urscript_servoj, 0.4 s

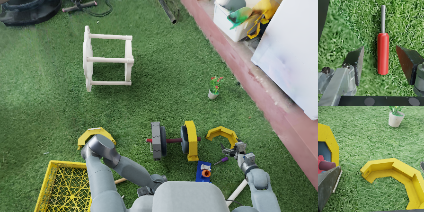R joints -95 56 40 107 26 -19 -17, 425 -333 246, 80 23 -56, 28 -96 1, 101. L joints 3 -65 105 -106 73 -40 50, 126 139 66, -11 17 -98, 91 41 -3, 42. Camera 63 58 1472, 43 2 -90, 3 -100 -1
servoj([-1.6526, 0.9807, 0.7060, 1.8650, 0.4566, -0.3333, -0.2907]) # right
rq_move(0) # right
servoj([0.0445, -1.1365, 1.8292, -1.8543, 1.2744, -0.7045, 0.8749]) # left
rq_move(148) # left

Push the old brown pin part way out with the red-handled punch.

servoj([0.0655, -1.2669, 1.9069, -1.6924, 1.2398, -0.6447, 0.8142]) # left
rq_move(150) # left
